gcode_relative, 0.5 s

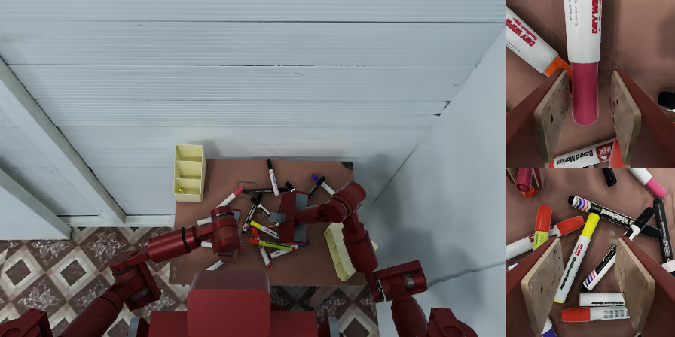R 393 -101 117, 20 46 -87, 98 -8 18, 30. L 342 15 30, -2 -10 -99, 99 -16 0, 23. Camera -1 -21 1282, 44 -1 -90, 0 -100 1

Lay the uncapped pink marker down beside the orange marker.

T1 G91 G1 X0.0 Y0.0 Z0.0 A0.0 B0.0 C0.0 S30.7
T2 G91 G1 X-0.2 Y1.5 Z7.3 A-0.2 B-0.2 C0.0 S0.0
